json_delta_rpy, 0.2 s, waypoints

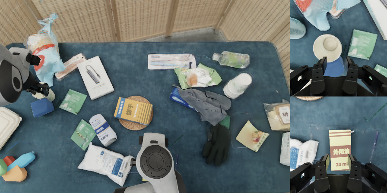R 221 -79 85, 1 -1 -100, -17 -99 0, 40. L 520 329 126, 2 -1 -100, -23 -97 0, 40. Camera 204 -43 858, 34 -5 -94, -8 -100 2

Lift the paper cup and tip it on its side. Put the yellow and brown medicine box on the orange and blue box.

{"right": {"position": {"x": -0.9, "y": -8.7, "z": 3.6}, "rotation": {"roll": 0.5, "pitch": 0.3, "yaw": 2.1}}, "left": {"position": {"x": -4.2, "y": 21.5, "z": -7.0}, "rotation": {"roll": 0.5, "pitch": 1.5, "yaw": 2.1}}}
